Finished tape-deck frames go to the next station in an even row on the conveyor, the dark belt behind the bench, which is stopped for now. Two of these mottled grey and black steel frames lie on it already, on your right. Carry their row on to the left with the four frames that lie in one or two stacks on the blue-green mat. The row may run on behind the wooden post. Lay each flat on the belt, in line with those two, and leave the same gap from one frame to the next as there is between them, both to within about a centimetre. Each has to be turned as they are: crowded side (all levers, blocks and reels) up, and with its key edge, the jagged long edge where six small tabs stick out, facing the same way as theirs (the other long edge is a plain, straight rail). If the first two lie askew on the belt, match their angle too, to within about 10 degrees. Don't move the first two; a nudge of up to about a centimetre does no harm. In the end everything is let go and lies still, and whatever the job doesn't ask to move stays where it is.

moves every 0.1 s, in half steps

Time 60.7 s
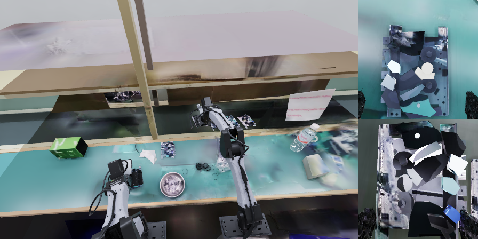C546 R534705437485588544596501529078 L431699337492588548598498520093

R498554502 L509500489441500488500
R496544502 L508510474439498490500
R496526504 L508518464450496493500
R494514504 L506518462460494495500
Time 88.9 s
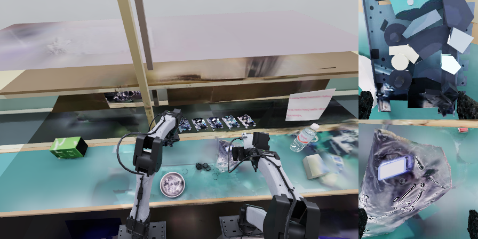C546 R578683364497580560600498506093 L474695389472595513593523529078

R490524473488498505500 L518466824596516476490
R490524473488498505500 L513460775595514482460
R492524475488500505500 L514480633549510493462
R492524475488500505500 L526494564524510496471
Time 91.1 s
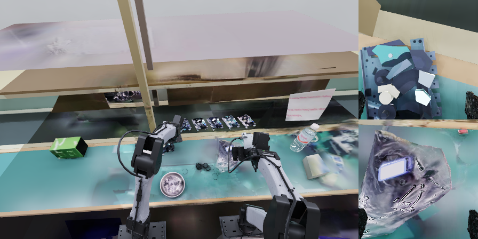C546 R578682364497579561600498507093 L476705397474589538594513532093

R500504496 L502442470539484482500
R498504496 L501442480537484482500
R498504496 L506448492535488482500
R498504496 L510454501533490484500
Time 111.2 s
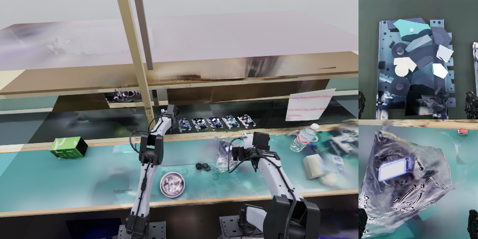C546 R578682364497579561600498507094 L474706434486583554596498527093

R500504496 L558388446
R498504496 L560400402
R500504498 L550402375
R498504498 L521410357
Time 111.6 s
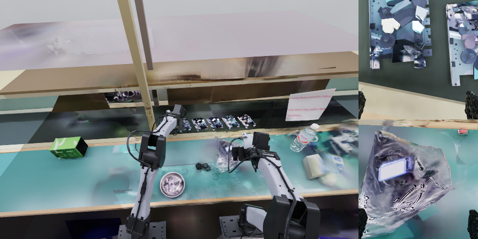C546 R578682364497579561600498507094 L485699418488587548597501522093

R498504496 L502412376512492499500
R500504496 L481424387516494497500
R500504498 L467434390514498499500
R498504498 L450440397514504499500
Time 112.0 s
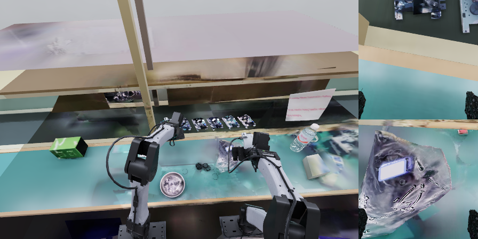C546 R578682364497579561600498507094 L481693396488586549598501522093

R498504498 L440442402514508499500
R500504496 L430450409514514499500
R500504498 L423454415512518499500
R500504498 L426462427510518499500
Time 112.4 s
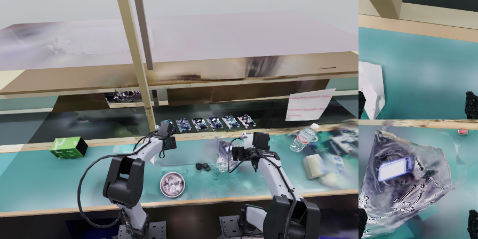C546 R578682364497579561600498507094 L469689379490585552599501517093

R500504496 L440466434510520499500
R498504498 L457472445508520499500
R498504498 L467476452506520498500
R500504496 L480478467504516498500
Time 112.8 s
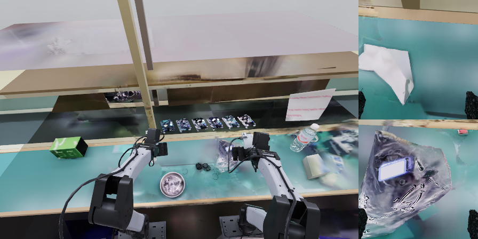C546 R578682364497579561600498507094 L460687370494583555599501511093

R500504496 L488480475504514498500
R498504498 L497484484502510498500
R498504498 L501486488502506498500
R498504496 L503486492
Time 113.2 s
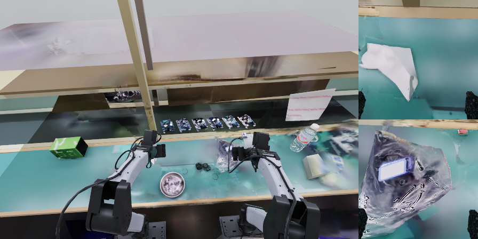C546 R578682364497579561600498507094 L459686369496583556600501507093

R500504496 L501486492
R500504498 L501484492
R498504498 L501484492
R498504496 L501484492
R498504496 L501486492
R498504496 L501486492
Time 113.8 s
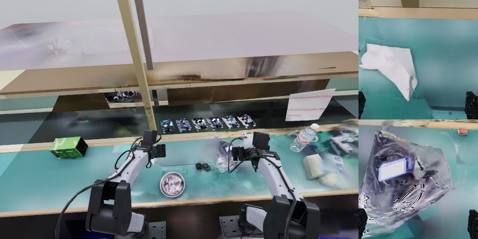C546 R578682364497579561600498507094 L459686369496583556600500506093

R500504496 L499488492
R498504498 L499492492
R500504498 L499492492
R500504498 L499492492
R498504496 L499492492
R500504496 L499492492
R500504498 L499492492
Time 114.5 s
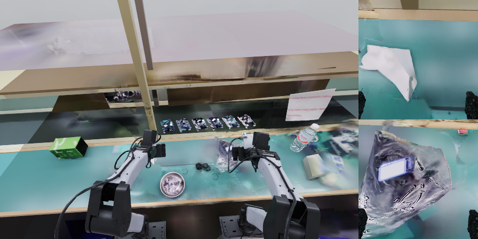C546 R578682364497579561600498507094 L459685369497582557600500506093

R498504498 L499494492
R500504498 L501500492
R500504498 L501504492
R498504496 L501506492
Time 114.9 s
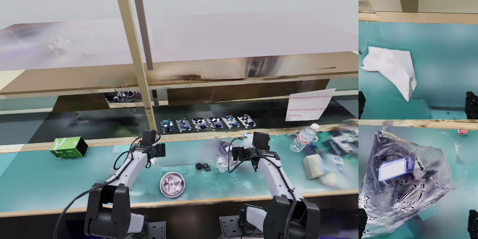C546 R578682364497579561600498507094 L459684369497582558600499506093

R498504498 L500506494
R500504498 L500506494
R500504498 L500506494
R500504496 L500506494
R498504496 L500506494
R498504496 L500506494
R500504496 L500504494
R500504498 L500504496
R500504498
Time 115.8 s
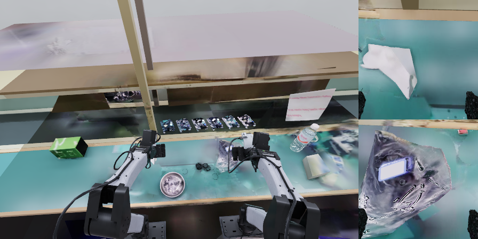C546 R578682364497579561600498507094 L459684368497582557600500506093

R498504498
R498504498
R500504498
R500504498
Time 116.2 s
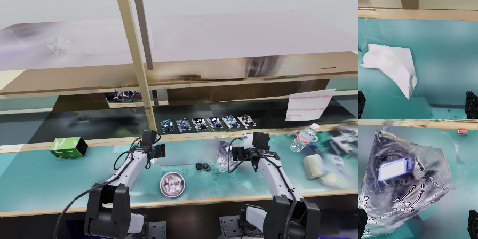C546 R578682364497579561600498507094 L459684368497582557600500506093

R500504498
R500504498
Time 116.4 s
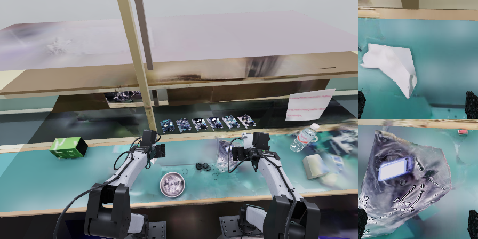C546 R578682364497579561600498507094 L459684368497582557600500506093

done
